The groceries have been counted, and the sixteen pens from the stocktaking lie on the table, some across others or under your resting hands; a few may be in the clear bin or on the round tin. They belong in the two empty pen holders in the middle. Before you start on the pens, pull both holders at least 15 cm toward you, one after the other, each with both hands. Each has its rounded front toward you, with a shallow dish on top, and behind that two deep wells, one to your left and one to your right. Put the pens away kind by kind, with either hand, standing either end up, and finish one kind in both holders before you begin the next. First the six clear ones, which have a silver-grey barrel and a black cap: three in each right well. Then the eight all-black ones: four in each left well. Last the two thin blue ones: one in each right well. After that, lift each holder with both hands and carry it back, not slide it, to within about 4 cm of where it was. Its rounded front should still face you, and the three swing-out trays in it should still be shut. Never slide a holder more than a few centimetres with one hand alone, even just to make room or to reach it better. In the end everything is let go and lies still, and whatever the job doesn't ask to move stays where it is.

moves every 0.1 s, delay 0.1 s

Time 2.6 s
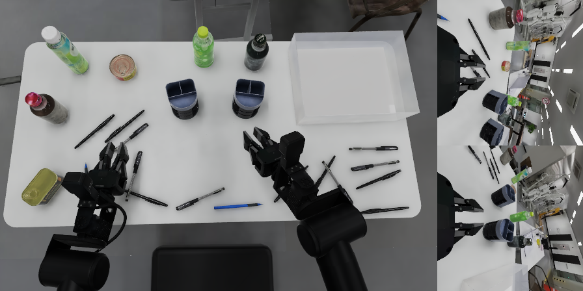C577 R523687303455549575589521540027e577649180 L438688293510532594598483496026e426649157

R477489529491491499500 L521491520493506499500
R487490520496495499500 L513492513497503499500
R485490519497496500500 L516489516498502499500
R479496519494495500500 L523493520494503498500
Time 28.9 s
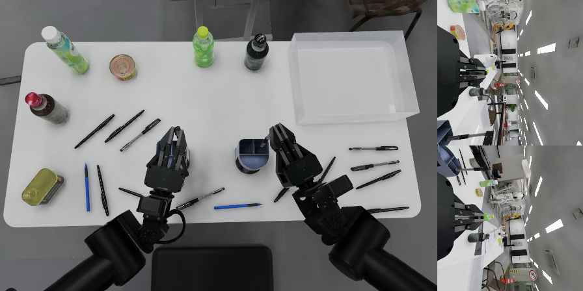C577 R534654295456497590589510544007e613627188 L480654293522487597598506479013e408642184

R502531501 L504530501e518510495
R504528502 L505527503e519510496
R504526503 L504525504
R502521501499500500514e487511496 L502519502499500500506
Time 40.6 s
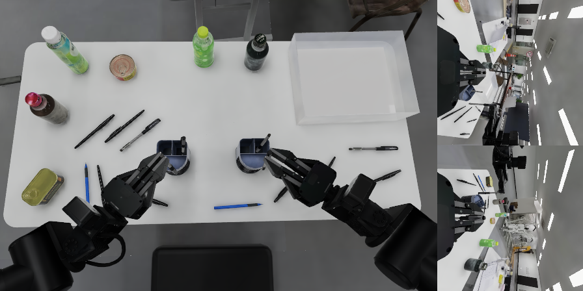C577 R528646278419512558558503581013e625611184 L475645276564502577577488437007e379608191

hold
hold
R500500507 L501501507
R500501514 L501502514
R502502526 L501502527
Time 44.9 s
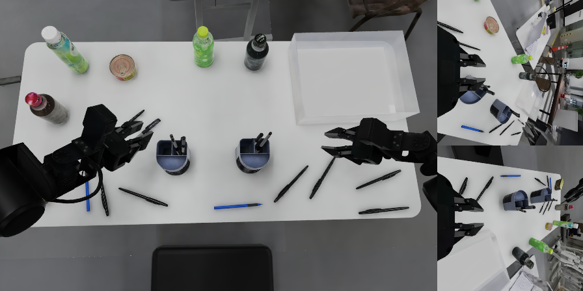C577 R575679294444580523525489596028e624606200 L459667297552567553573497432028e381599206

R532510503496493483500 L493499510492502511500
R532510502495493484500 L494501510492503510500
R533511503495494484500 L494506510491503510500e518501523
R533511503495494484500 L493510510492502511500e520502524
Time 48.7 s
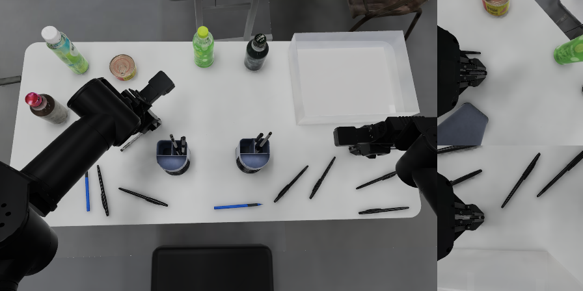C577 R606709296500600500497500600008e610614218 L457709315518597516567500426013e430609239

R500495500500500500493 L500496498500500500488
R500489499500500500493 L500490498
R496481499501501502493 L501478499502499498490
R493476499502502505493 L502467500505499495490
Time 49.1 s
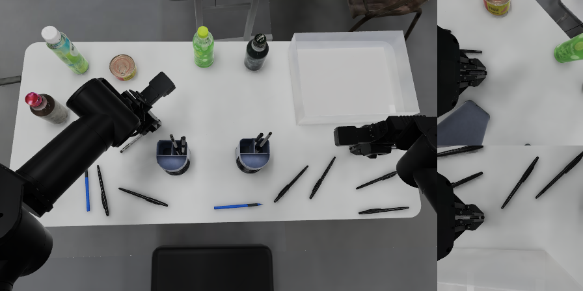C577 R606707295500600500497500600007e611613217 L458706314518597516567500426013e426608238

R483476496503504511493 L503460496509499490490
R476476493504506515493 L504456493513498487490
R473477492505506516493 L504456489514498486490e443503465
R472477492505506517493 L504456487513499485490e451505463
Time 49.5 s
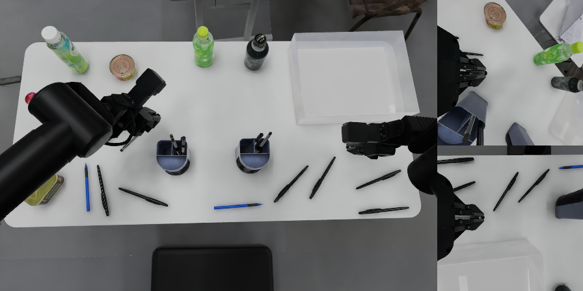C577 R597697294482598505504495600007e617609211 L460690312530590531568502427013e407605231

R473478492505507517493 L505457487513498485490
R473478492505507516493 L504458487514497485490
R473478491505506516493 L505458486513498486490
R472477491505506517493 L503459485513498486490
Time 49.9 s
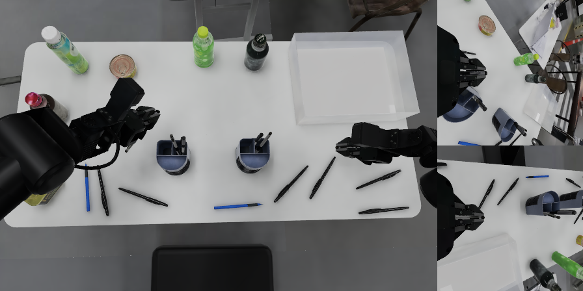C577 R584687291459590515516491598007e623606202 L463672308547573549571502429013e391605216

R473477491505506517493e508496478 L504458486514498486490
R473478491505506516493e507497479 L504460485513498486490
R472479490504507517493 L505460484512498486490
R473479490504506517493 L505460484513498486490
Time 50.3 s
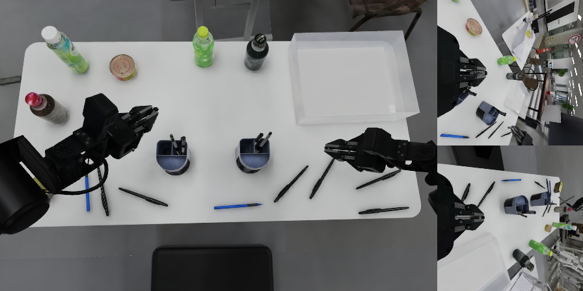C577 R572677288439575526528489596007e627604195 L466653303558550564573502432013e382603204

R473479491505506516493 L506463483513498486490
R472479491505506516493 L506465481512498487490
R472479490504506517493 L508477478512498487490
R473480490504506516493 L510487476513498486490e500516483
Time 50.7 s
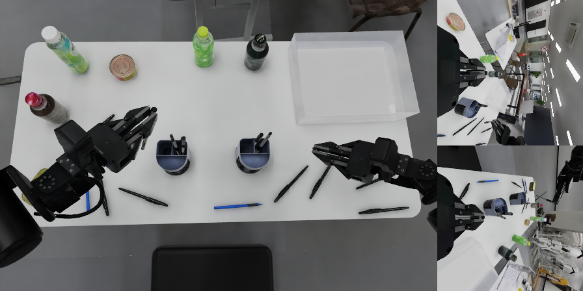C577 R562668286427558536538491592007e629602190 L469639298564528572575501434013e378602196

R484489492502503509493 L507501482506500492490e502514488
R485490493502502508493 L509510479504499493490
R483484496503504511493 L512509474508498491490
R481485494503504511493 L515516471506499490490
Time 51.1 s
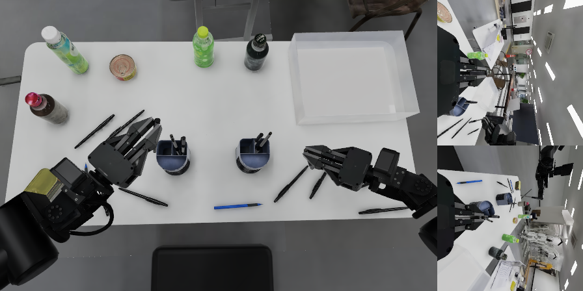C577 R554662283420543543545494589007e629602186 L472634291564506576576501435013e378607191

R481487494503504511493 L513521473506499491490
R481486494503504512493 L512523474507499491490
R482487494502504511493 L512526475506499491490
R487491496501502507493 L508519483504499494490
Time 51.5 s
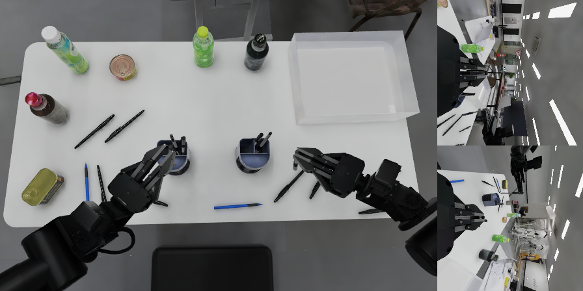C577 R546655281417527549551498586007e629605184 L478640279564488576577499436013e384618188

R487490496502502507493 L504510493
R486488497503504509493 L500502499
R485489496502503509493
R488492496501502507493
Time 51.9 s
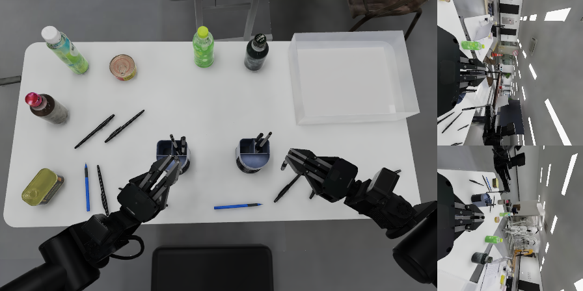C577 R540650279417515554555502584007e627609182 L480645275563482576577498436013e388624186

R491493497501502505493
R493495498501502504493
R493495498501501504493
R493496498501501504493
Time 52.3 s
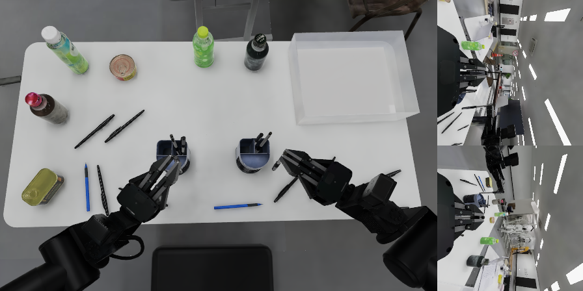C577 R537647279418508557557504582007e626612181 L480645275562482576577498436013e388624186

R493495498501501504493
R494495498501501504493
R496497498
R498500499
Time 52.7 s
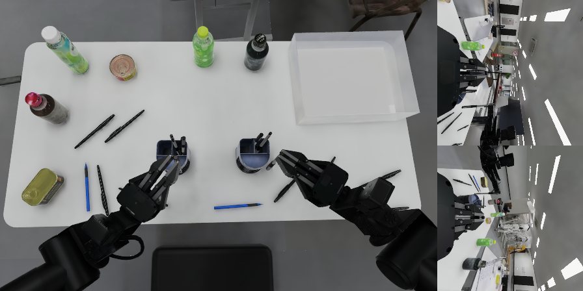C577 R534645278418503558558506581007e624614180 L480645275562482576577498437013e388624186

hold
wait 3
R500500507 L500501507
R500501514 L500502514
R500502525 L499503525
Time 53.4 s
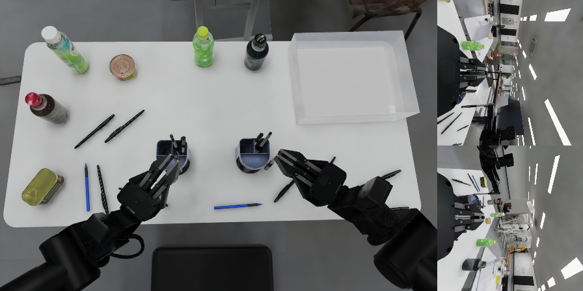C577 R534646279418503558558507581007e623616181 L480645276562482576577498436013e389625187

R500503532 L499503533
R500502533 L499504533
R500502529 L500504529
R500511517 L500512517
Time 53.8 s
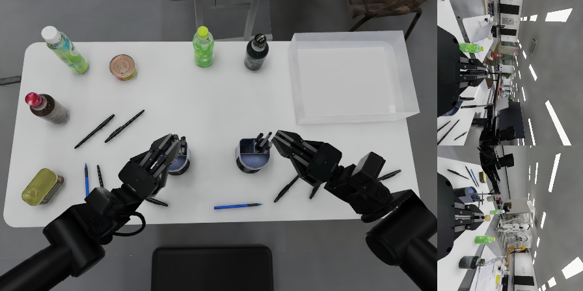C577 R533648290418503558558507581007e618622185 L480647288562482576577498436013e392628192

R501519507 L500519507
R501526500 L501527500
R501528499 L502530497
R502528498 L503530497
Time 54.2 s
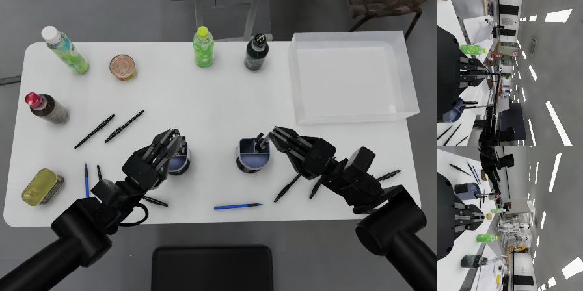C577 R533655293418502558558506581007e613627187 L479655291562481576577498437013e398632193

R504528498 L505530497
R505525498 L506527497e519516494
R505524498 L505524497e517514494
R503517499499500500514 L501515499499499500514
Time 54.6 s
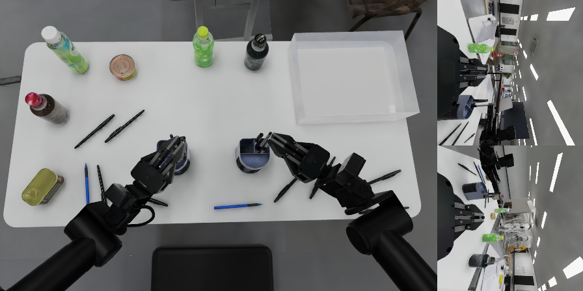C577 R535666292418502558558506581007e609632187 L481665289562482576577498436013e404638193

R501513500 L501509499499500500508
R500505501500500500520 L500503500500500500515
R500502501500500500512 L499501500500500500509
R504495498501500500507 L495493495500500500506
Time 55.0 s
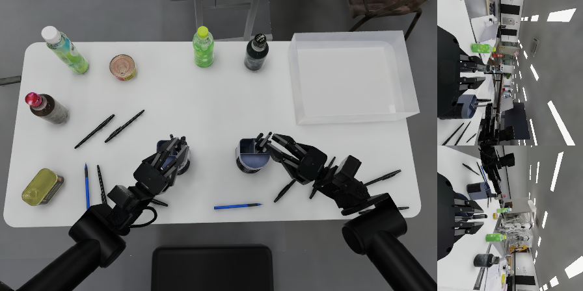C577 R535670292418503558558507581024e607633187 L481668289562482576577498437025e406639192

R507491495 L491487490
R514488492498502499500 L488489490496499501500
R520488490497503499500 L487492491493498502500
R525500490492505498500e519483483 L486495492491497503492
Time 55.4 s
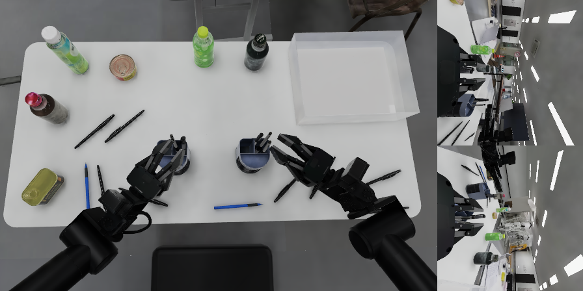C577 R538666290419503559559508580029e611630185 L478664286561485578578496438028e400635189

R528513492488508498500 L486499493489496503492
R529517491486509497500 L486500494487496503494
R530519491486509497500 L486501495486495504500
R530518492486509497500 L485501495486495504500
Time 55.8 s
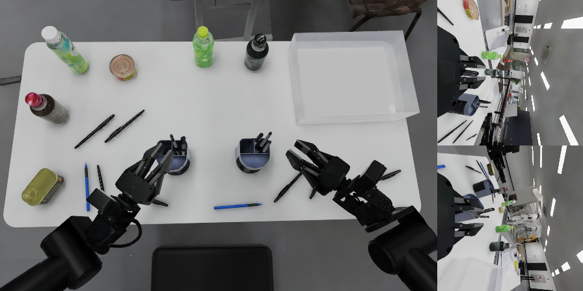C577 R550671287427517567569519570029e618623179 L472663284556501583583489445021e390627186

R529520492485510497500 L486501495486496503500
R527518492486509497500 L486501497486495504500
R526517492486509497500 L486501498487495504500
R525515493486510497500 L487502497487495503500
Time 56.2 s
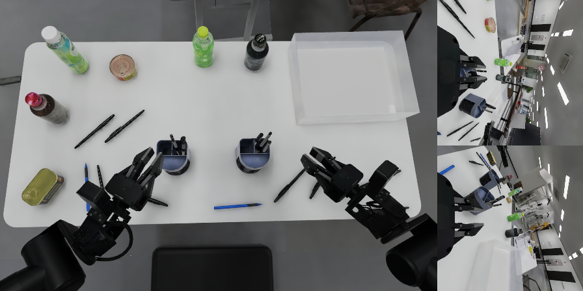C577 R562679285438534571579529555029e624615177 L466665282548522585587482455021e383617185

R522513494486509497500 L486505497487495504500
R518512494486509497500 L487505498487496504500
R517510496486509497500 L487505499487495504500
R514508496486509497500 L487504499487495504500
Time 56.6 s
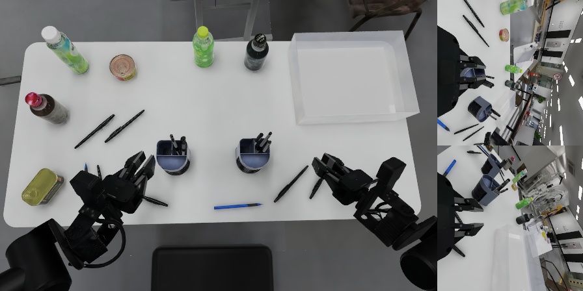C577 R571685283451552570587535535029e627608177 L461668280541541582591477466021e379611185

R514506498487509497500 L488505498487495503500
R511503499487509497500 L487505499487495503500e498494501
R511503500487509497500 L488505499487495504500
R509501501487509497500 L487505499487494504500
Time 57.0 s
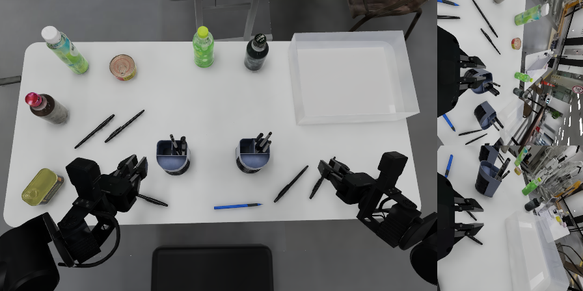C577 R576689281462566565592536517029e629604179 L456671279533557575594476476021e377607186

R509501501487509497500 L488505498487495503500
R506499503488509498500 L488504500488495503500
R505500503487510498500 L486505501487495504500
R506500503487510498500 L486506501487495504500
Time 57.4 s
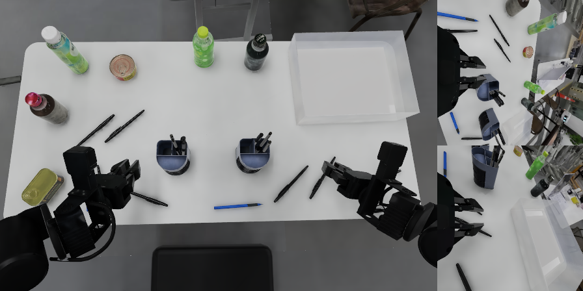C577 R580692280476582552595532494029e628605183 L451675277524575562597477491021e377606188

R505500503488510498500 L487505501488494503500
R504500503487510498500 L488505500487494503500
R502500502487509498500 L488505500487495503500
R503498504488510498500 L488505501487495503500
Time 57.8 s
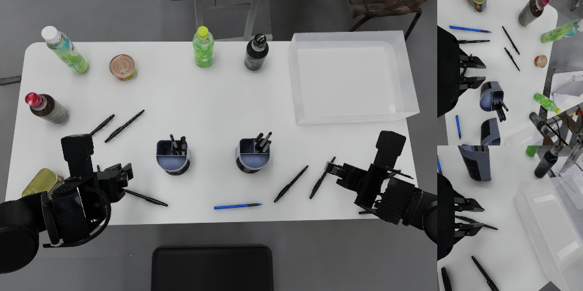C577 R582693279486592537593524474029e625611188 L445679275515587547598481503021e379607192

R502499503487510498500 L487506500487495503500
R502500503487510498500e485517518 L486507500487495503500
R501500503487510498500 L485509499487494504500
R501500503489509499500 L479513498487494503500
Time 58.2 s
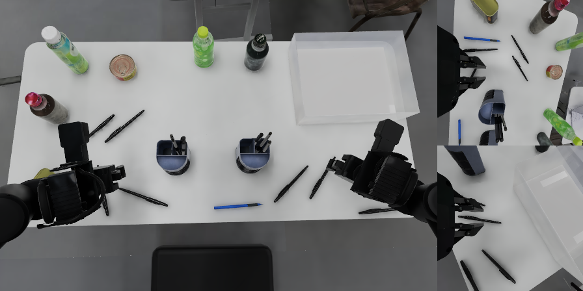C577 R584694278495598518589513456029e620616194 L439682274508595529598487514021e381608197

R501499504490507499500 L474516496488495503500
R502499502491506498500 L471516496489495503500
R500499503496503499500 L485509497494498501500
R500499502498502500500e503494506 L488507498495498501500
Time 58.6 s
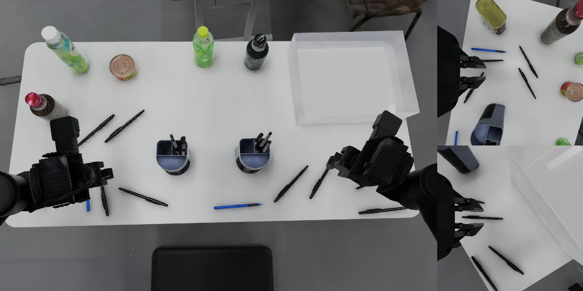C577 R584694278499600505585503447029e616619200 L430688271503599514597494522021e383609200

Re504491506 L487509497494498501500
R503499501499502499500 L485509498495498502500
R502500501498502500500 L489507498496498501500
L492506498496498500500
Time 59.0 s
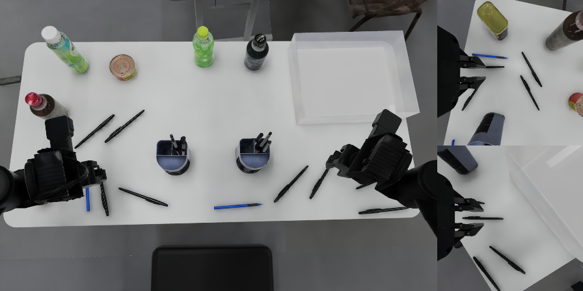C577 R584694278499600503583502445029e617618201 L424691270501600507597497525021e383609201

Re503493505 L493505498497499501500
R500499500499501499500e504491505 L494504499498499501500
R503498501 L494503499497499500500
L494503498497499500500
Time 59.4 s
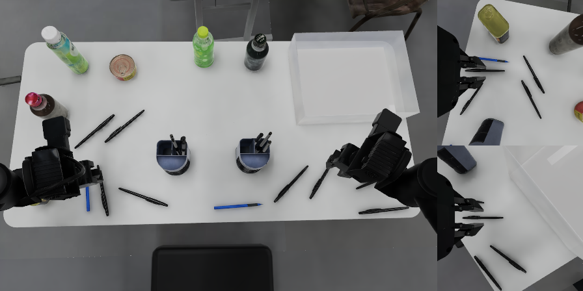C577 R584694278500600501583501444029e617616203 L421693269500600503596499527021e384609202

R500500500499501500500 L494504499
L497503499
Re503492504
Re503492504
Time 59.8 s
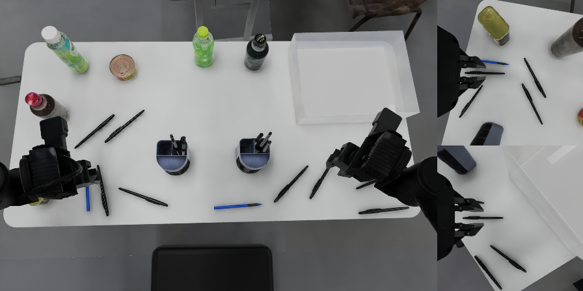C577 R584694279500600501582500443029e617616203 L420694269500600501596500528021e384609202

R502499500
hold
hold
hold
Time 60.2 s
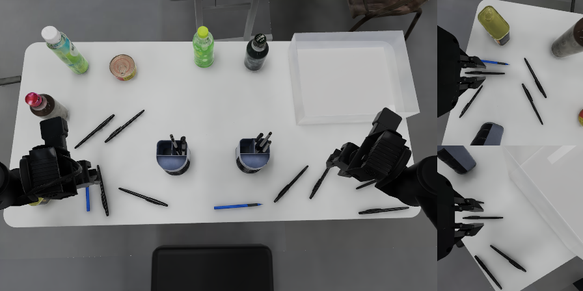C577 R584694279500600500582500443029e618615204 L420694269500600501596500528021e384609202

hold
hold
hold
hold
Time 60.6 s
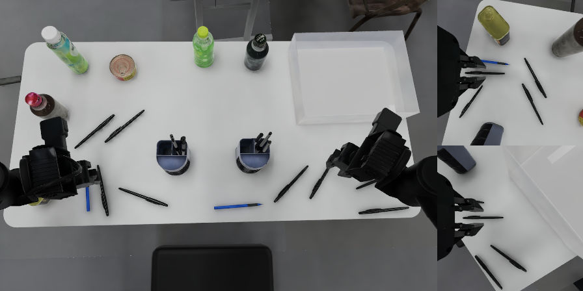C577 R584694278500600500582500443029e618615204 L420694269500600501596500528021e384610203

R503506504 L499505505
R506511508 L498511510
R510519513 L498519516
R511524517 L498524521
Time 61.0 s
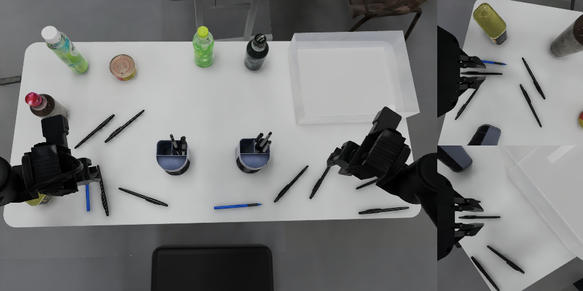C577 R586696280500600500582500443029e617615205 L419696271500600501596500527021e385610204

R510525515 L498524518
R507522511 L499522514
R503518505 L500518507
R500515502 L502514502
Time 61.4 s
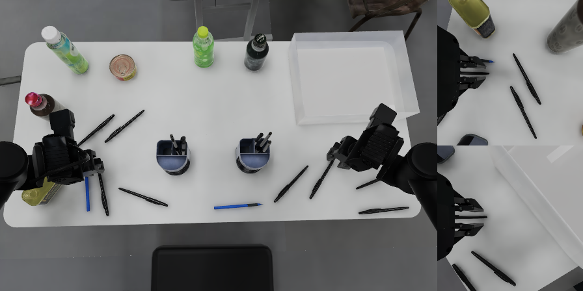C577 R590706286500600501582500443029e611618212 L417707278500600501596500527021e392615211

R499510500499500500482 L501509500499500500490
R499505499499500500482 L500505500499500500490
R499502500500500500483 L501501501500500500489
R499501500500500500492 L501500500500500500494
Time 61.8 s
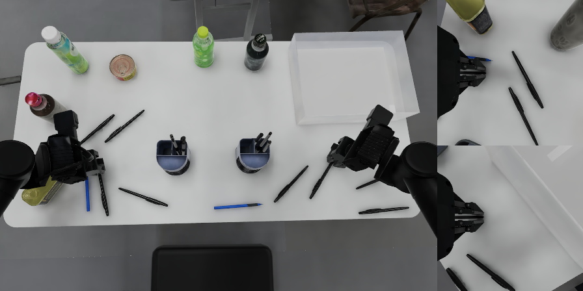C577 R590709286500600500582500443014e609619213 L417710278500600500596500528013e395616213

hold
hold
hold
hold
R499500500500500500492 L501499500500500500492
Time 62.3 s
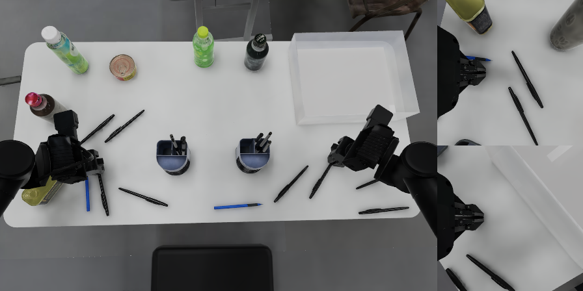C577 R590709286500600500582500443008e609619213 L417710278500600500596500528008e395616213

R500499500500500500492 L501498500500500500492
R500491499500500500493 L500490500500500500493
R500483499 L500482500
R494477500505498498493 L505475501507501501493
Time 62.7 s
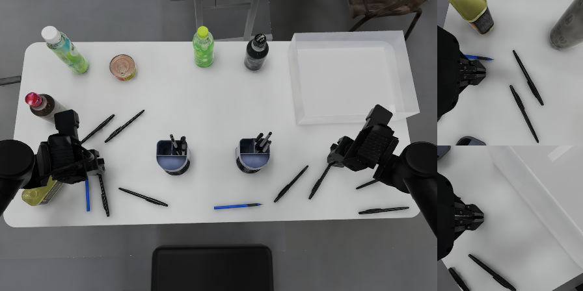C577 R589708286500600500582500443008e609619213 L418709278500600500596500527008e394616213

R487475500510496497493 L511472501512501501493
R476475496513494495493 L517473496516502501493
R472475495516493494493 L519475495518503502493
R467476493517492494493 L522475493519503501493
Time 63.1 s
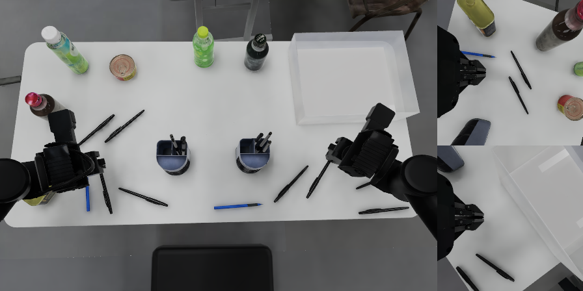C577 R585698287505599513584503446008e615617206 L422698279498599516596498527008e387613204

R468477492516492494493 L522474494519503501493
R468477492516492494493 L522474493518503501493
R469476493516493494493 L523474494519503501493e493501478
R468477492516493494493 L523475494519503501493e495503480
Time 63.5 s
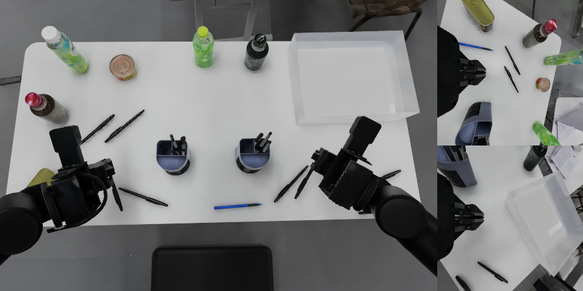C577 R570686286511590542591508458008e619617198 L432684279496588547598494521008e380610193

R467477493516492494493 L523477492518502501493
R466478492515492494493 L522476492518502501493
R466478493516493494493 L523476493518503501493
R466478493516493494493 L523477493517503502493
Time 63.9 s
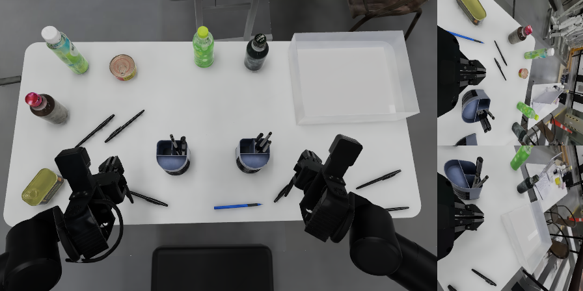C577 R558676284514575564595508470008e617620194 L441673279495570571598491516008e380612187

R465478493515493495493 L523477493517502501493
R465477494516492495493 L525476494518503500493
R466477494516492494493 L524477494518503501493
R467478493515493494493 L524476494518502501493
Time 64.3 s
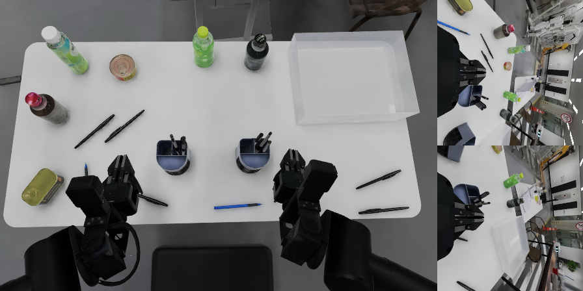C577 R545665283512555583598506482008e613626193 L450661278496548588599491509008e382616184

R467478493515493494493 L524476495518502501493
R467477494516493494493e483518493 L524476495518502501493
R467477495516493494493e482518492 L523477496518502501493
R473483495513494496493 L516485497513502500493
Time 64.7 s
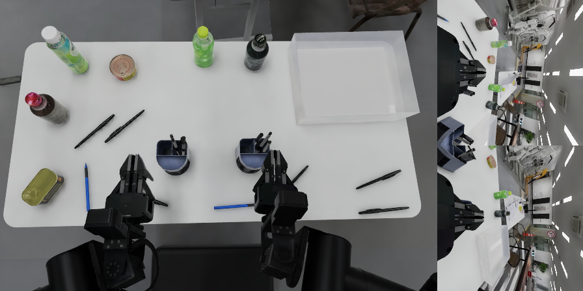C577 R532654280508532595600500492008e608631192 L460649277498521598600492504008e386623183

R479488496509495497493 L509493498506501500493e507510494
R485491497507497497493 L505496499504500501493e505507495
R488491499506497497493 L504496499503500500493
R491494499504498498493e493506494 L503497499503500500493
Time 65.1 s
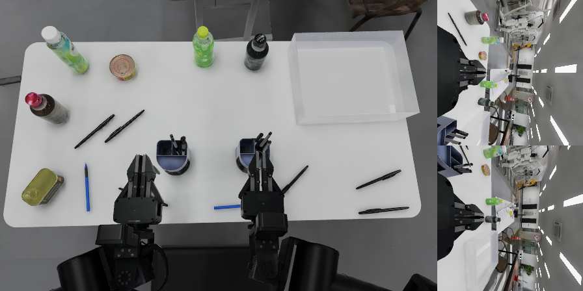C577 R524649279503518598600496498008e603635191 L464645276499510599600493502008e390627182

R493494500504498498493e493507492
R494497499503499499493
R495496499503499499493
R494496499503499499493
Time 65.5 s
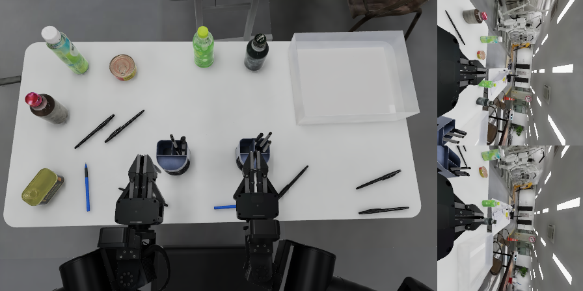C577 R521646278501512599600494500008e601637190 L465644276499508600600493501008e390628182

R494496499503499499493
R495497500
R498499500
Re499502495
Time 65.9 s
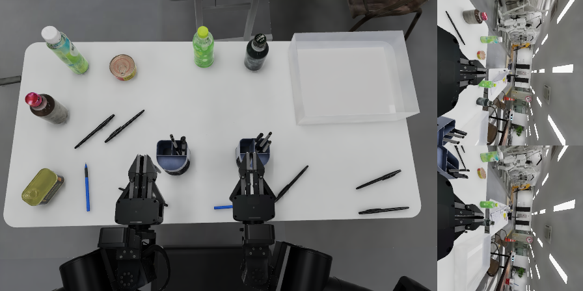C577 R519645278500509600600493501008e600638190 L465645276499508600600493501008e390628182

Re499501495
hold
hold
hold
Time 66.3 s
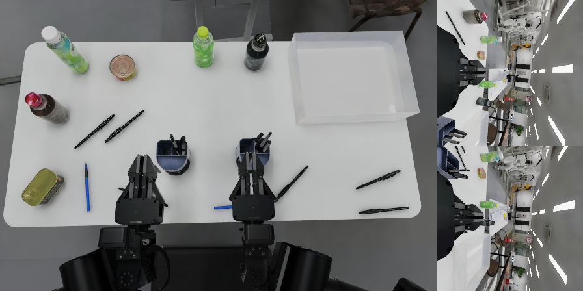C577 R519645278500509600600493501008e600638189 L465645276499508600600493501008e390628182

R501500508 L500501507
R501501515 L501502514
R503502526 L502501526
R503503533 L503501534
R504503534 L502501534
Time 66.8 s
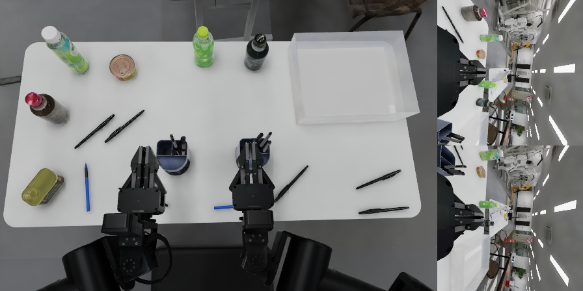C577 R519646283499509600600493501008e599638191 L465646281499509600600493501008e392629184

R503503531 L502502531
R503511518 L501509519
R502518508 L501516509
R501527501e492507489 L501524502
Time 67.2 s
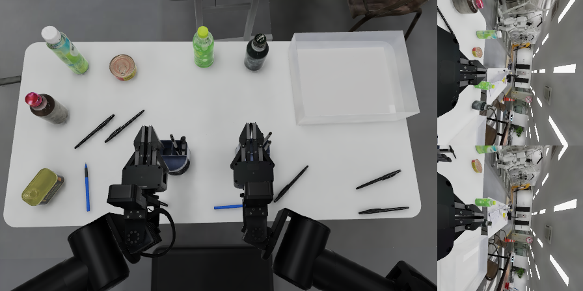C577 R520649295500508600600493501008e595639195 L465649293499508600600493502008e397633189

R500532498e491508487 L502530499
R499532500 L500530500
R497529503 L498528503e511510491
R495526503 L496525504e510509492
